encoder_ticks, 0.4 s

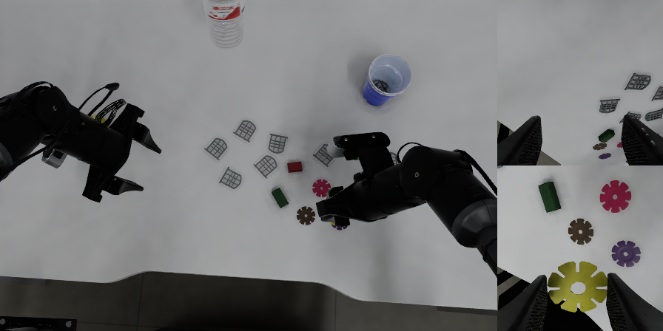R joints 13 94 -49 26 50 -16, 238 -151 103, -6 35 -93, 27 -89 -36, 40. L joints -14 99 -58 -30 53 -61, 284 153 113, -3 -42 -91, 92 -36 13, 57. Camera 104 -22 874, 24 2 -97, 7 -100 0
2200,3119,1494,2348,2617,1867,40,1889,3172,1393,1705,2653,1351,57

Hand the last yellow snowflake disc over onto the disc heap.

2226,3141,1438,2790,2660,1590,29,1919,3069,1464,1298,2730,1532,57
